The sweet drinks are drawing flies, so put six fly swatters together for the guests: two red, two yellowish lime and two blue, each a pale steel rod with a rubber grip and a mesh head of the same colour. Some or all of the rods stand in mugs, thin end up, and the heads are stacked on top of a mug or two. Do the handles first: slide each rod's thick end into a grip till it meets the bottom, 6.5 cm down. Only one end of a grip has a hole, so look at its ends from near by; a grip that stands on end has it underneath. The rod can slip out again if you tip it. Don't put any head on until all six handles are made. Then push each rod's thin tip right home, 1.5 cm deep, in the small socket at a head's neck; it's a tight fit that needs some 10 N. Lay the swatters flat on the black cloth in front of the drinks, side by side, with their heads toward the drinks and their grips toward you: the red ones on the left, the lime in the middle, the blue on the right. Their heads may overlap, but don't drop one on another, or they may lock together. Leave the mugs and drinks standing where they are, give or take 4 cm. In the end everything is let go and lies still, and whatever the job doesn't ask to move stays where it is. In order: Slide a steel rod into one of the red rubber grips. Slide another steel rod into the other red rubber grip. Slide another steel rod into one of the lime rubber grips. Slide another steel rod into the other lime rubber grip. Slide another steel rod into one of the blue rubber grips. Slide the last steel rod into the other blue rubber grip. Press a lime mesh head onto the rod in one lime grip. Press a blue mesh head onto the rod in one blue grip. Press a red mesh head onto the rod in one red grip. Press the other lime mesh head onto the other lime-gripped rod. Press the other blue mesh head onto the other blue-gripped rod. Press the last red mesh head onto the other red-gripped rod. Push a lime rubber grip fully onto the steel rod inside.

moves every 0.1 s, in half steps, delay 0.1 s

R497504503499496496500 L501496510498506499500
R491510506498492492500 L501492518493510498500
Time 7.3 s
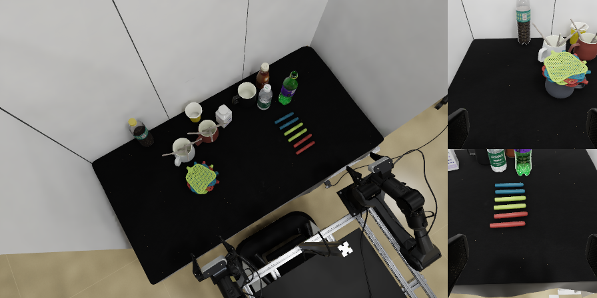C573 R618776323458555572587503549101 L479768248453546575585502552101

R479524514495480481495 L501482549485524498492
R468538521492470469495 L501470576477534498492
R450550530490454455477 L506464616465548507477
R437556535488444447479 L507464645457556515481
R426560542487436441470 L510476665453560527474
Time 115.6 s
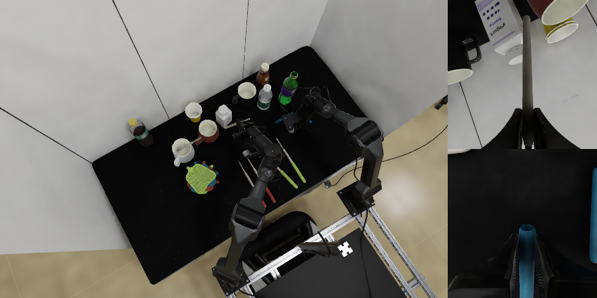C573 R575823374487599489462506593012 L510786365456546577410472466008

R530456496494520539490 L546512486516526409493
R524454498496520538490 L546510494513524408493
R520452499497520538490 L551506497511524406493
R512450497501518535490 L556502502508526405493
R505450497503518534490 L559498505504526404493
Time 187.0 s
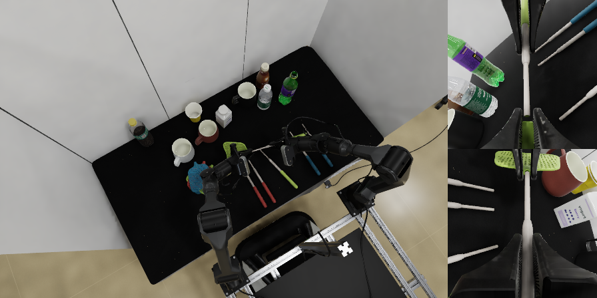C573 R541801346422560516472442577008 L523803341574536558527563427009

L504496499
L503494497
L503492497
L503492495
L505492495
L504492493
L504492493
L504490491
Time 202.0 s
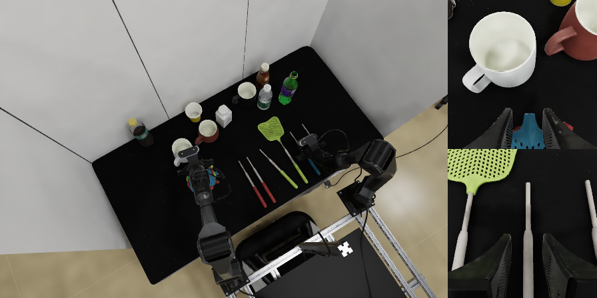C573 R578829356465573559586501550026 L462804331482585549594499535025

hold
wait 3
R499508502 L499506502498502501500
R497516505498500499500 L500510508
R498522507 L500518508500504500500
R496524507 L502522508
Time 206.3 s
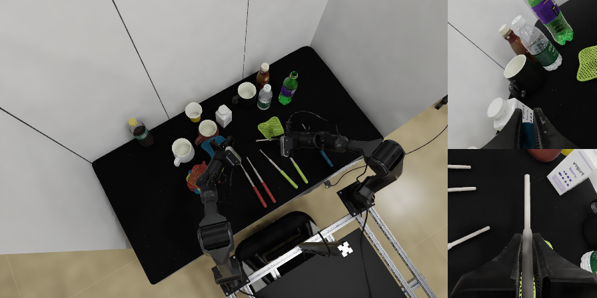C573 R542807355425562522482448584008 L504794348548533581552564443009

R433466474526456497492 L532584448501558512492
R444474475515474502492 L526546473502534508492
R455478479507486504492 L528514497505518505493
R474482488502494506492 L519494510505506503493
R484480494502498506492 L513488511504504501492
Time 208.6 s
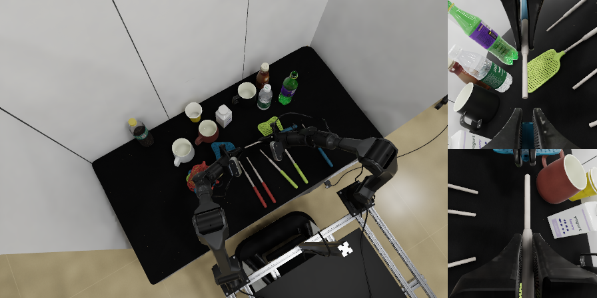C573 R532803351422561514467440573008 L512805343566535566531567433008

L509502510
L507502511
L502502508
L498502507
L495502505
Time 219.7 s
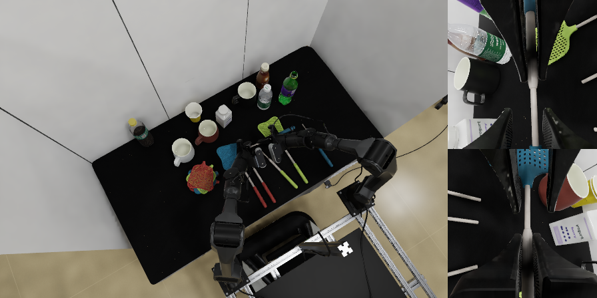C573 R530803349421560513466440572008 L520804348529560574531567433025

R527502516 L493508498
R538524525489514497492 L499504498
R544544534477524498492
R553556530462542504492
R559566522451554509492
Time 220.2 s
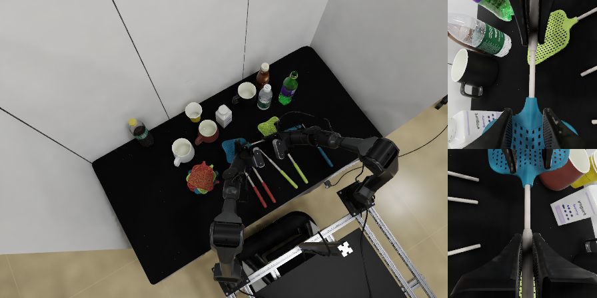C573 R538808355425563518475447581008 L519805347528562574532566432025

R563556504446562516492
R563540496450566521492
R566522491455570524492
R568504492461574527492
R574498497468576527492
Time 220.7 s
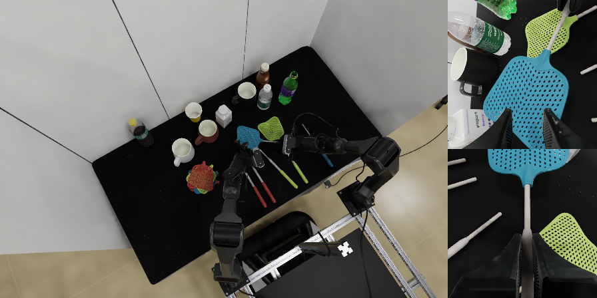C573 R553817354430564531523479595008 L519805347528562574532566432025

R577500501474576526492
R583512507476576521492
R587522515477578516492
R580540522479576507492
R573552526480572503492
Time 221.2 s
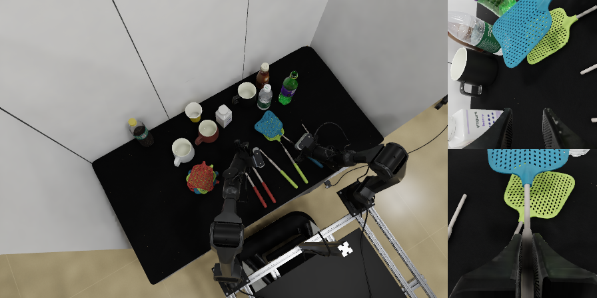C573 R571820355446565554572501570008 L519805347528562574532566432025

R551560522485552498492
R533564514491534496492
R512554507496516499492
R503540503
R496524501
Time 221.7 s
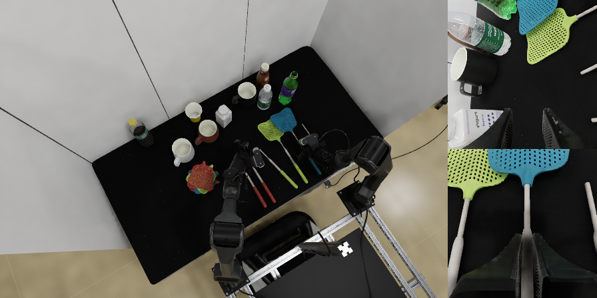C573 R578832358463570561587505549008 L519805347528562574532566432025

R496518499
R496512499 L498494492
R495508497 L496488485
R495506497 L485480465498494501500
R497506497 L471476445496488501500
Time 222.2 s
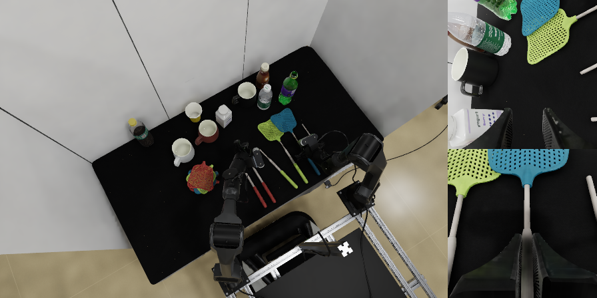C573 R578833359462569561587505548008 L518803346528562574533566432025

R498506499 L438484436488464503500
R495504497 L406496434483442505500
R497504497 L391498446476428502500
L392496458473424499500
L407492468466428488500
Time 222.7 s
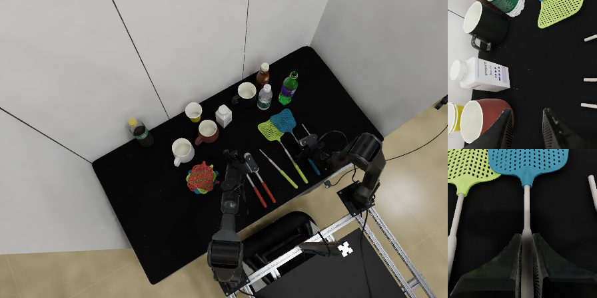C573 R578833358462569561587505549008 L502800336501568574554561443025

L421492475463432477500
L429494483462438465500
L430500487460442457500
L426516486459448447500
L424526485461452438500
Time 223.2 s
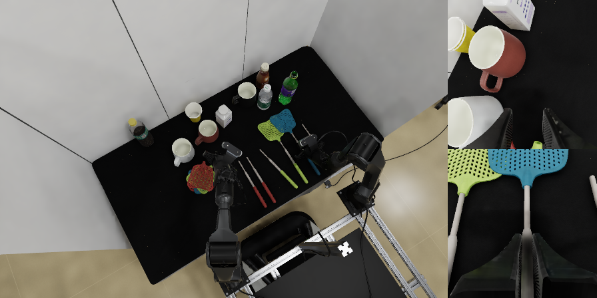C573 R578833358462569561587505549008 L485797335489584553587534463025

L428538479468460442500
L438544475476466446500
L466542480485482467500
L491538490491494482500
L507524496496502491500
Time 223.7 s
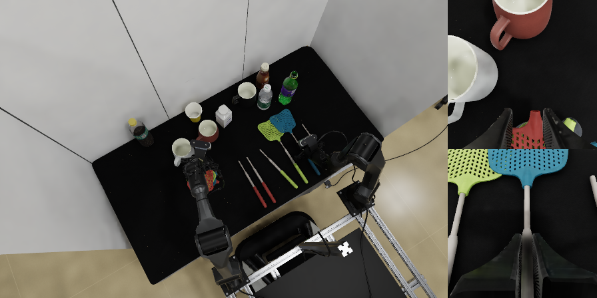C573 R578833358462569561587505549008 L471804332504592539599503483025

L512514497497502495500
R500500500499500498519 L509508496
R500502500499500498519 L509506496
R500500500499500498515 L507506496
L507506496
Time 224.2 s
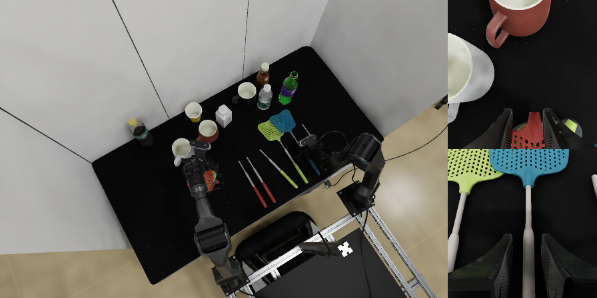C573 R577834358461569561587505550025 L471805333505592539598502483025

L507506496
L505506495
R499498504 L505504495
R499498504 L503504497
R499498502
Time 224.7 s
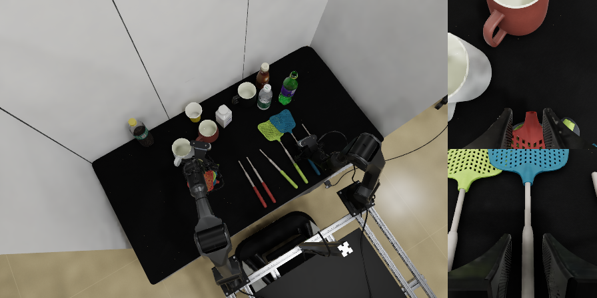C573 R578834358462570561587504550026 L472806332506592539598500483025

R499498502
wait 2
R501490502
R501480502
R495458497500498500500
R492440492500496500500
R453442469502490501500
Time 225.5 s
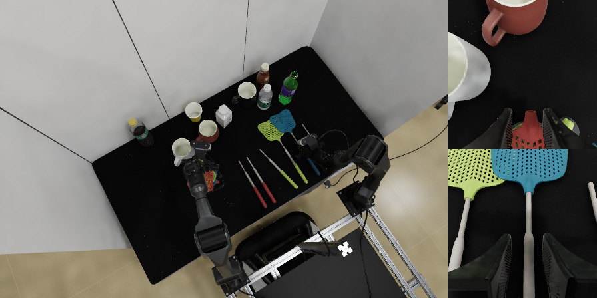C573 R577828358461569561586504550026 L472806332507592538598500483025

R416452446502486501500
R383468433502488501500
R373478432503496503500
R368492429502504506500
R370506429500512506500
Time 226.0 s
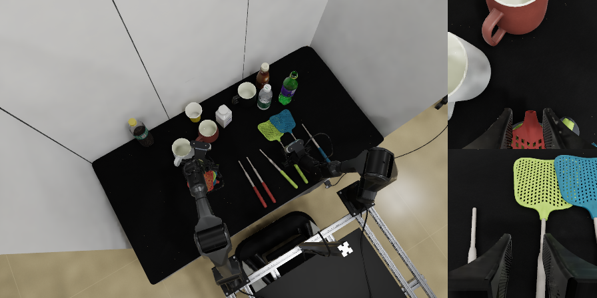C573 R553821345455567559582506556026 L472806332507592538598500483025

R379514424498514507500
R388520418496516507500
R414528423495512505500
R435532432495510505500
R468534463499506502500
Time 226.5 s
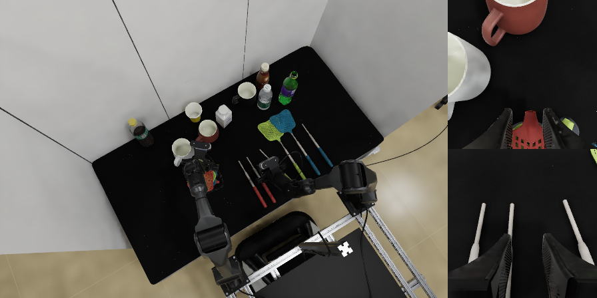C573 R532824330455567559585513550026 L472806332507592538598500483025

R488532485
R500522500
R501510504
R500502506
R500500506
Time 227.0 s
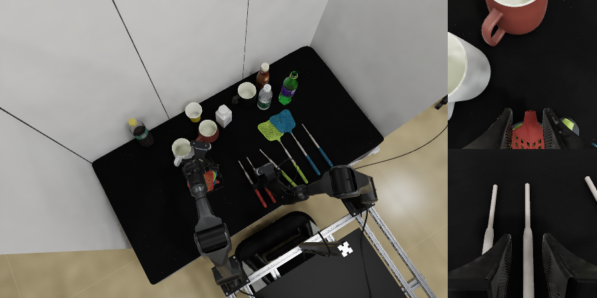C573 R529829326456568559586514549026 L472806332507592538598500483025

R500500506
R500500506
R499500504
hold
hold
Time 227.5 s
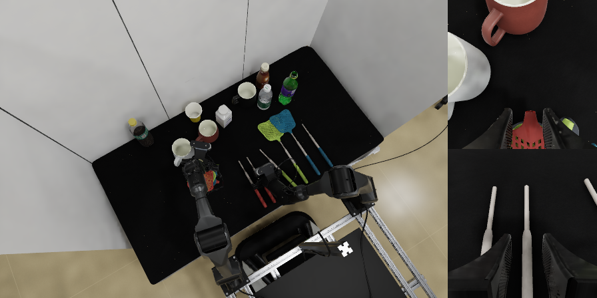C573 R529829326456567560586513549026 L472806332507592538598500483025

hold
hold
R498508501 L502504501
R498514501498500499500 L505510503500496500500
R496520501 L505516505
R498524499 L502520506
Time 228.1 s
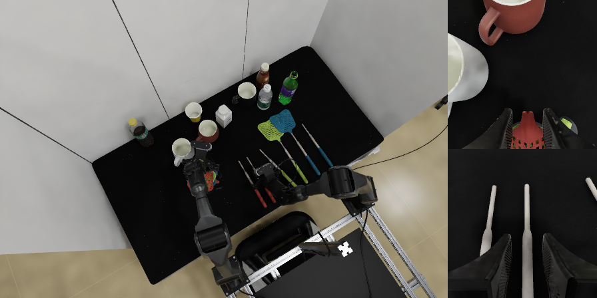C573 R528830326456567560586513549026 L473807332507593537598499482025

R498524501 L496518507503496503500
R500522500 L494516508505496503500
R500516500 L494510508505496503500
R499512498 L494508508
R500510500496500499495 L496502507504498501495
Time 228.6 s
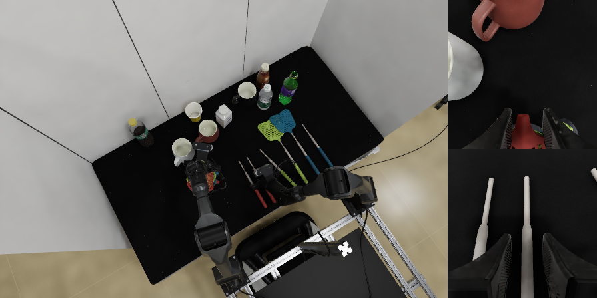C573 R528833327456566560586513549026 L474811332507593537599500483025

R502510499496500499495 L495502505502498501495
R504510499 L495500505
R503510497 L495500505
R503510495 L495500505
R503510495 L495498505
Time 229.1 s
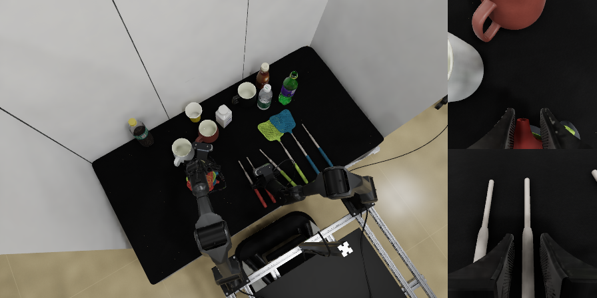C573 R528833327455566560586514549022 L473811332506592538599500484021

R503508495497498497478 L497500503502498501479
R503508497497500497478 L498498501501500502479
R503506497498500499490 L498498501500500500492
R503504497498500499493 L500500500500500500492
R503504497498500499493 L499500498500500500492
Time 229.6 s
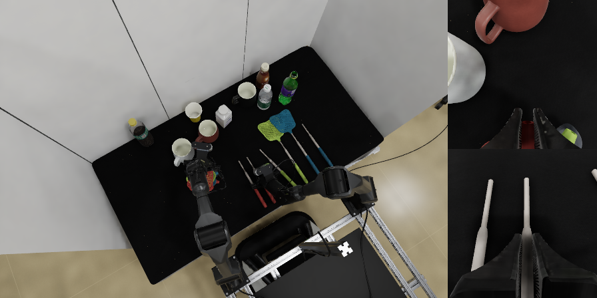C573 R528834327455566560586514549008 L473811333506592538599500485009

R503504497499500498493
R503494497 L499488498
R501484498 L499476498
R507462502499492498493 L498448499504502509492
R510438508501486498493 L495422497511504518492
R523428523511468495493 L492412508526510537492
R531424539519454495492 L488416518538516550492
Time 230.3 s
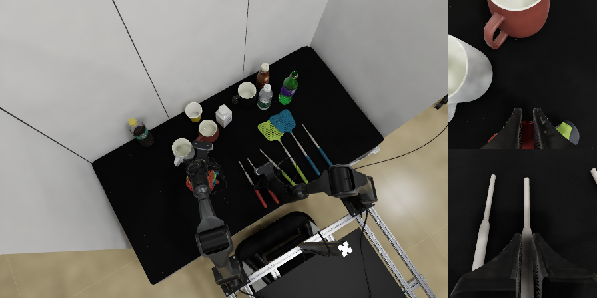C573 R530829326454570554583512555008 L473802333499590543598509483009

R536434544527444493492 L495426536548524556492
R533438541529438492492 L503430551554532556492
R531442533533436491492 L526432561559542551492
R528444528535438491492 L546434565559550544492
R524446523537440492492 L571444560555560537492
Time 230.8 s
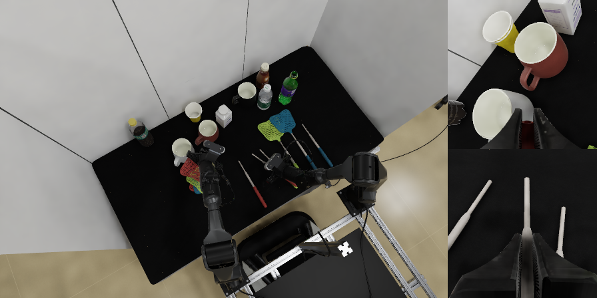C573 R540822334441569542554495584008 L475790341484566573581551472009

R522446521540440494492 L589452555551566530492
R515444519542440495492 L606472541543574524492
R509442518544442495492 L619492529535580516492
R500436516547442498492 L621524504523584510492
R494434518549444499492 L614542487516584504492
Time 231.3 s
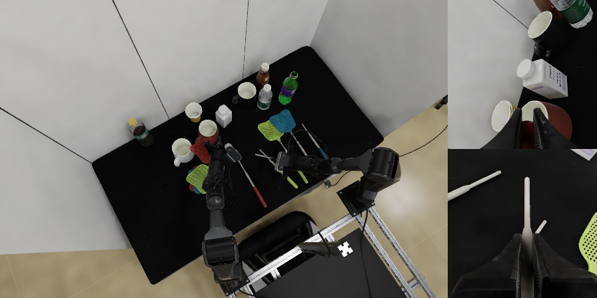C573 R545816337433567533519473594008 L494786349513543589555572457009

R484430517552444501492 L595566461506584500492
R475428515552444501492 L580582442497584497492
R457428509545454505492 L553584433490572494492
R445430504537462509492 L531580430486560493492
R446444500524476512492 L524544459491536496492
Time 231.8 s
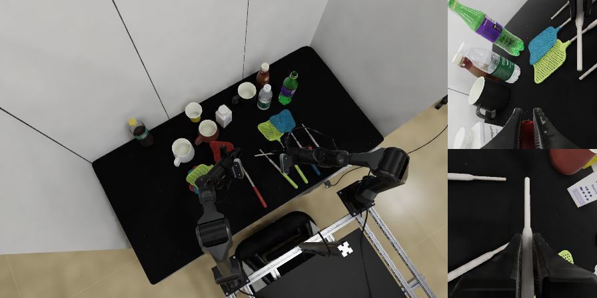C573 R542807340426562526482445581008 L511803338563542566523571433009

R453458496516486512492 L527514485497518497492
R466470495509492510492 L519498501
R476474494504494509492 L512494505
R481474497503496512492 L504494507
R481474499503498512492 L502494508
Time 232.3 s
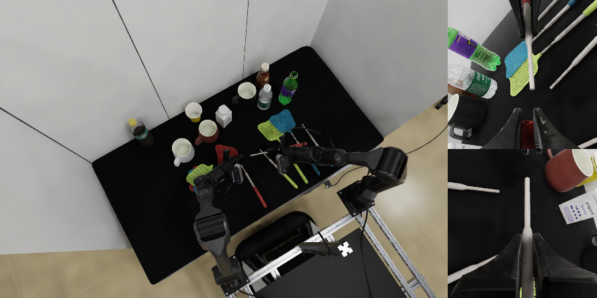C573 R539805340425560526479440577008 L514805335568543560518569430009

R481472499503498512492 L502494506
R481472497503496512492 L502494506
R483474498503496512492 L501496504
R487480497503498510492 L501496502
R493486498502498506492
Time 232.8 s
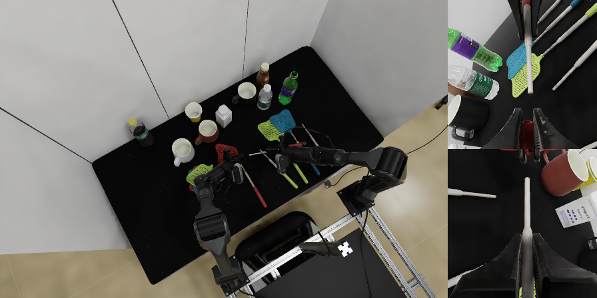C573 R537803340422557525480439577008 L514805336568542560518569430009

R498492499
R498494501
R500494500
hold
hold
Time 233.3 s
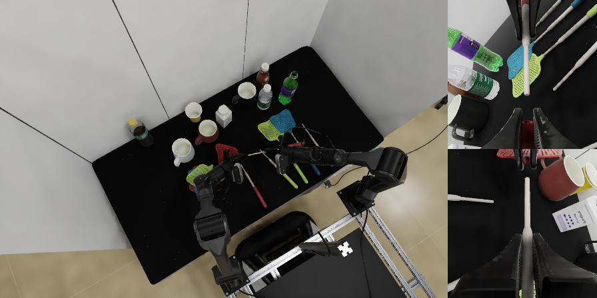C573 R536802340421556525481438576008 L514805336568542560519569430009

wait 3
L508502506
L516502512
L518502512
L513504511
L504508507
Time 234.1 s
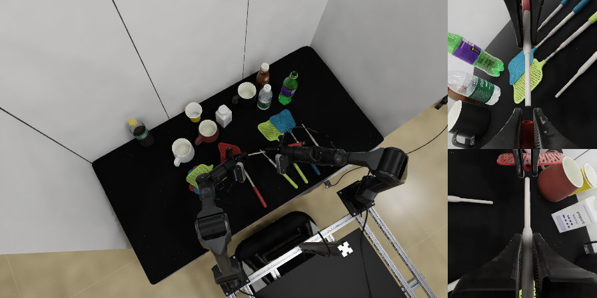C573 R536802340421556525481438576008 L518803337569541559519570431009

L498510507
L495510505
L493510504
L493510504
L493510504
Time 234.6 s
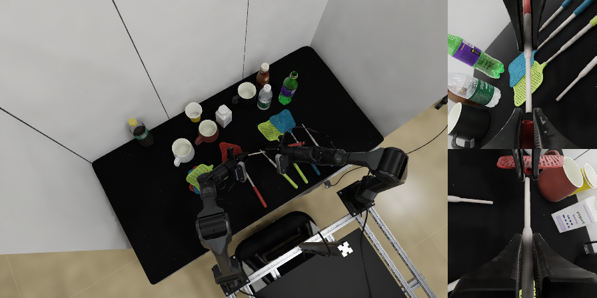C573 R536802340421556525481438576008 L518804337569541560519570431009

L495508503
L497504503
hold
hold
hold
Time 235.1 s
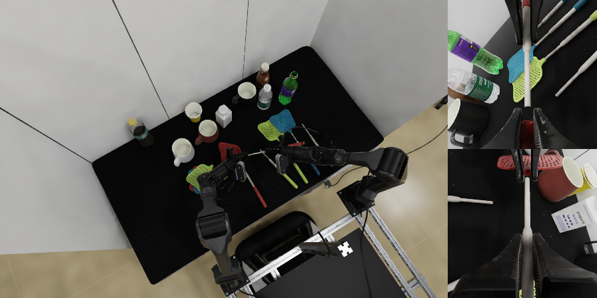C573 R536802340421556525481438576008 L517805338568542560519569430009

hold
L507502502
L512502505
L514500505
L513498501
L510496499
L506496498
L503496497
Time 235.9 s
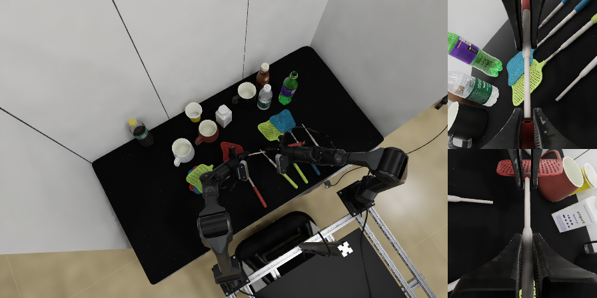C573 R536802340421556525481438576008 L520805338568542560519569430009

L503494495
L503494495
L502492493
L502492493
L502492491
L502490491
L501490489
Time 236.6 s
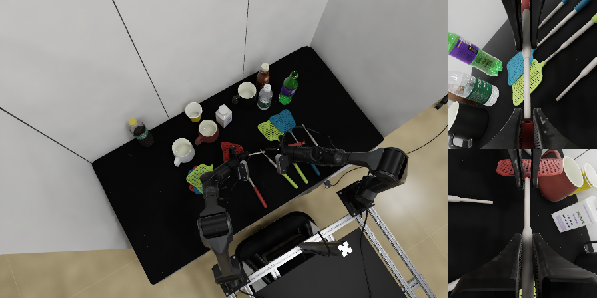C573 R536802340421556525481438576008 L520805338568543560519569430009

L502492491
L502494493
L502494493
L502494493
L502494493
L502494493
L503494495
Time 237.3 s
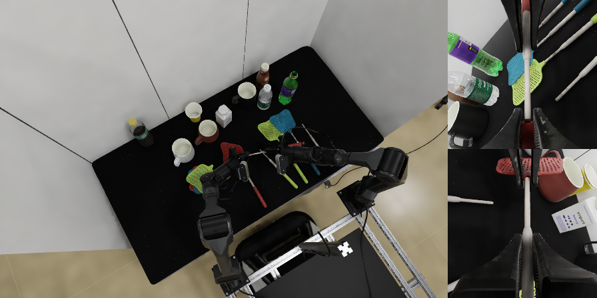C573 R536802339421556525480438576008 L520804337567543560519569430009

L501494498
L501496498
L502496499
L502496499
L502496499
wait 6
L504498499498492507492
L506498498495484514492
R501504502 L506500500492474525492
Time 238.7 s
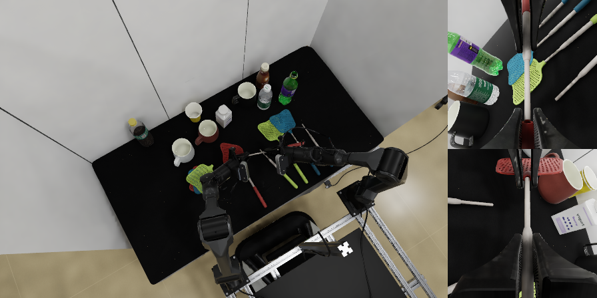C573 R536801339421555525481438576008 L519804337564545562518569430009

R503504503 L509502504491468529492
R503504503 L510502506489466530492
R501504502 L510504506489466530492
L509504504491468527492
L509504504492470525492
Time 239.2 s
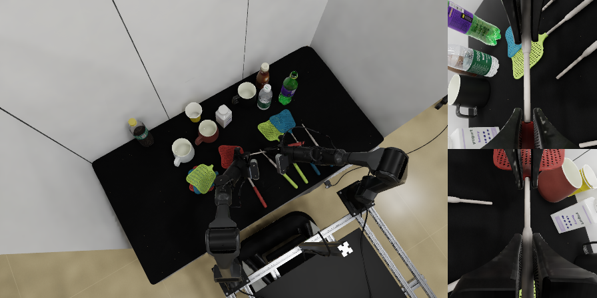C573 R536802340421556526481438576008 L520804338538561570518569430009

L509502502494480516492
L508502500496490509492
L509500502
L509498502
L509498502
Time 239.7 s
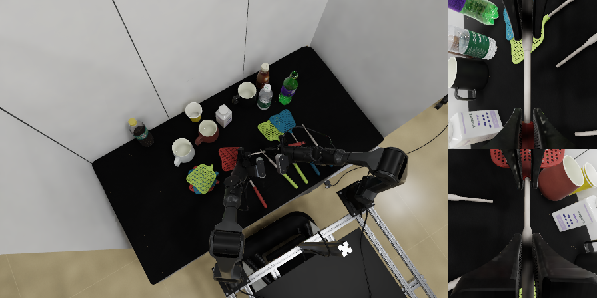C573 R537802340422557526480438576008 L520805338528565571520568430009

L509498502
L509496502
L507496502
L507496502
L507496502
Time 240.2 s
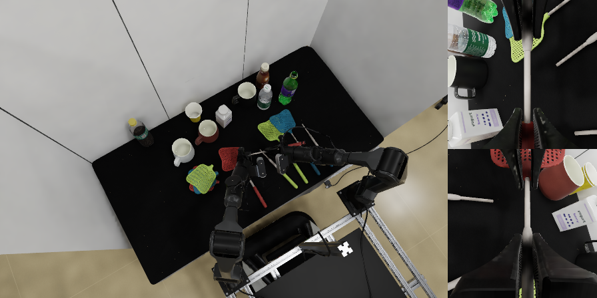C573 R537802340422557525480438576008 L520805338526566571519568430009

L506496500
L504496501
L504498501
L504498501
L504498501
hold
R496498499 L504500501
R491500498 L507500502
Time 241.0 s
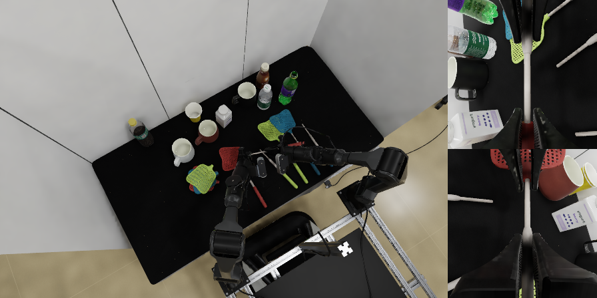C573 R536802340421556526481438576008 L520805339527565571518569430009

R487500497 L511500503
R484500496 L516500504
R482500494 L521500503
R481500490 L529500501
R481500490 L533498500501504496492
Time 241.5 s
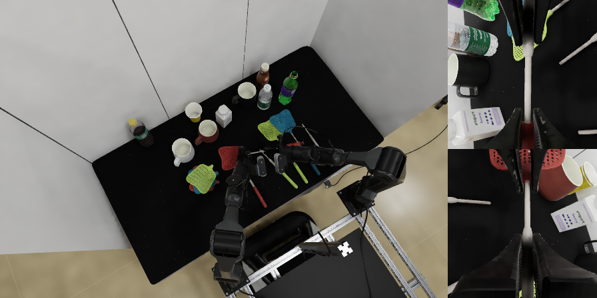C573 R535803340422557526482439577008 L519805339524566571519569430009

R481498490 L537496501500506494492
R483496490 L539494500500508494492
R485496489 L539492500502508493492
R487494489 L539492498503510495492
R487494489 L537492499503512495492
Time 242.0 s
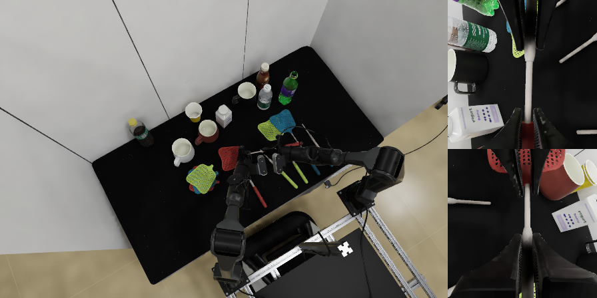C573 R534803341422557527482439577008 L520806340522567571520568430009

R489494488 L536492497502510493492
R489494488 L534492497502510493492
R489496488 L534492497503510495492
R489496490 L532492498503510495492
R489494490 L531492498503510495492
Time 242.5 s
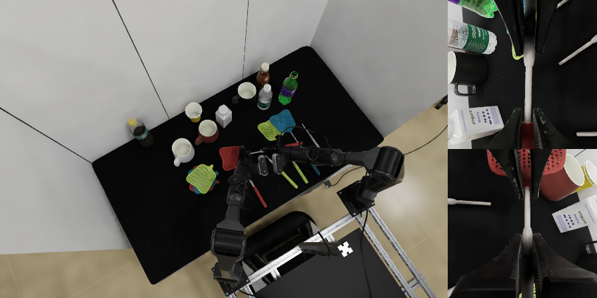C573 R534803340422557527482439577008 L520806340523567571520568430009

R489496490 L531494498503508495492
R489494490 L531494498502508493492
R489494490 L529494499502508493492
R489494490 L528492497502508493492
R489494490 L528492497502508493492
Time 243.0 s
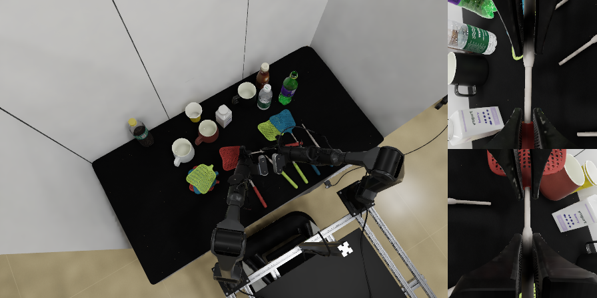C573 R534803340423557527482439577008 L520806340523566571520568430009

R489494490 L531492498502508493492
R489494490 L530492496502508493492
R489494490 L528492497502508493492
R489494490 L528492497502508493492
R497494490 L520494497502508493492
R506494492 L511496495502508493492
R509494494 L509496494502508493492
R511494493 L504498493501508496492
R506494492 L502498493
R504496493 L498500494
R502496493 L497500495500502500518
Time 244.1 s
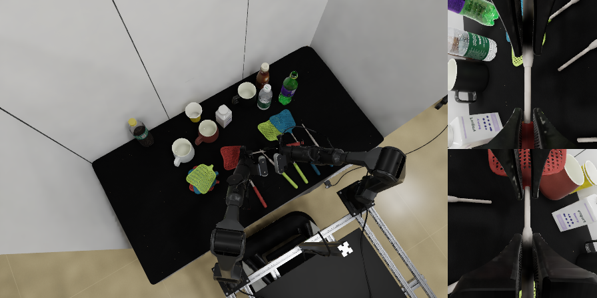C573 R535803340422557526481439577008 L522805340527565571519569430009

R502494493 L497498497499500498518
R502494493 L495500497500500500514
R503496497 L467516498495490505500
R504496499 L456522499494486508500
R502496499 L460522498494488508500
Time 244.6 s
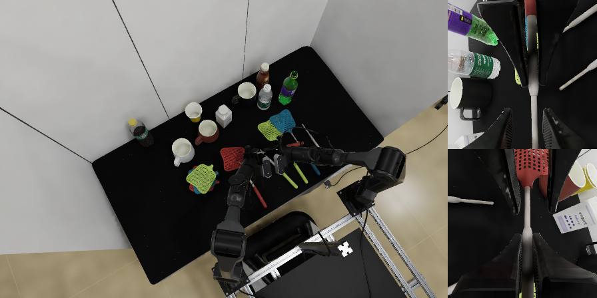C573 R535803340422557525480439576008 L526802339533562571517570431025

R502496501 L470518497495490505500
R502496501 L481508492497494503500
L488498487
L489482474498498501500
L484470463498496501500
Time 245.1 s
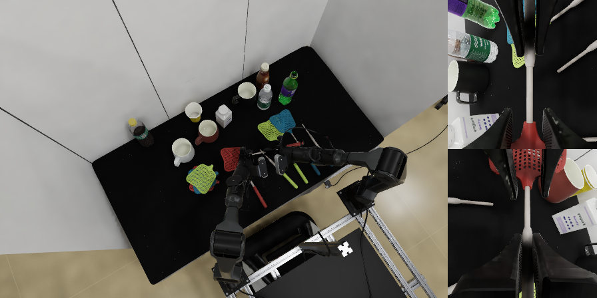C573 R535802339421556525480438576008 L522803338528564571520569430025

L443464457499472511500
L403460455500446516500
L381464471497434521500
L408478481490448517500
L407482485479448514500
